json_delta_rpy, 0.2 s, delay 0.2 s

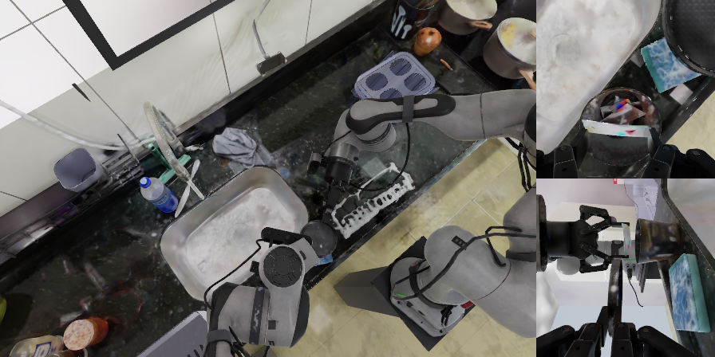R 299 -196 125, -56 82 -3, 2 -3 -100, 10. L 264 3 106, 0 -1 -100, -77 -64 1, 64. Camera 254 44 1027, 25 -19 -95, -61 -80 0

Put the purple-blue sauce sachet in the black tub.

{"right": {"grip": 0.00}, "left": {"position": {"x": -1.5, "y": 1.2, "z": -13.9}, "grip": 0.27}}
